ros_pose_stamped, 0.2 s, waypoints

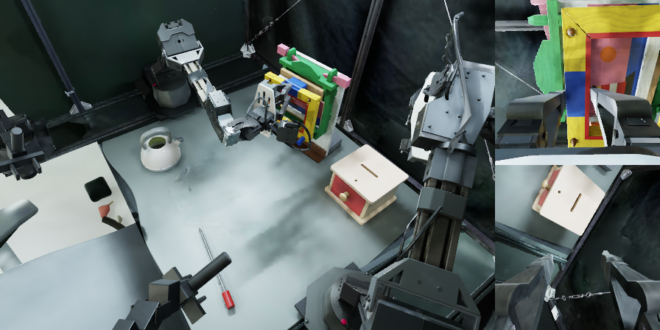R 185 -326 359, 37 27 -89, 72 52 46, 47. L 162 2 270, 97 24 -3, -3 0 -100, 25. Camera -311 -529 794, 35 55 -76, 84 -55 -1
right_pose: {position: {x: 0.1852, y: -0.3257, z: 0.3586}, orientation: {x: 0.444, y: 0.865, z: 0.209, w: 0.107}}
right_gripper: {position: 0.0472}
left_pose: {position: {x: 0.1623, y: 0.0021, z: 0.2695}, orientation: {x: -0.562, y: 0.444, z: -0.427, w: 0.552}}
left_gripper: {position: 0.0253}

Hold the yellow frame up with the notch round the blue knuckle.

right_pose: {position: {x: 0.1853, y: -0.3258, z: 0.3587}, orientation: {x: 0.444, y: 0.865, z: 0.210, w: 0.107}}
right_gripper: {position: 0.0482}
left_pose: {position: {x: 0.1731, y: 0.0078, z: 0.2818}, orientation: {x: -0.557, y: 0.443, z: -0.451, w: 0.538}}
left_gripper: {position: 0.0000}
